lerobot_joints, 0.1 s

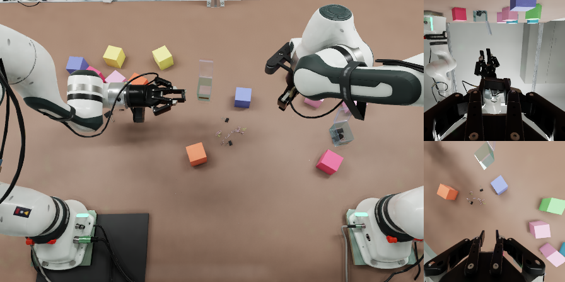R joints 18 -8 20 -139 14 130 -20, 345 -214 204, -11 10 -99, 74 -65 -15, 33. L joints -12 18 -8 -144 -108 101 -17, 381 128 199, 1 -100 -3, 100 1 0, 30. Camera -95 17 1036, 35 1 -94, 0 -100 -1
{"right_j1.pos": 17.8, "right_j2.pos": -7.7, "right_j3.pos": 20.3, "right_j4.pos": -139.0, "right_j5.pos": 14.3, "right_j6.pos": 129.7, "right_j7.pos": -20.0, "right_grip.pos": 37, "left_j1.pos": -12.2, "left_j2.pos": 17.9, "left_j3.pos": -8.0, "left_j4.pos": -143.8, "left_j5.pos": -107.5, "left_j6.pos": 100.5, "left_j7.pos": -16.9, "left_grip.pos": 34}

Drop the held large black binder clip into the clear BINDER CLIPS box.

{"right_j1.pos": 21.4, "right_j2.pos": -1.8, "right_j3.pos": 21.2, "right_j4.pos": -131.7, "right_j5.pos": 25.8, "right_j6.pos": 135.7, "right_j7.pos": -39.6, "right_grip.pos": 37, "left_j1.pos": -12.1, "left_j2.pos": 17.1, "left_j3.pos": -8.4, "left_j4.pos": -144.6, "left_j5.pos": -110.1, "left_j6.pos": 100.5, "left_j7.pos": -16.9, "left_grip.pos": 0}
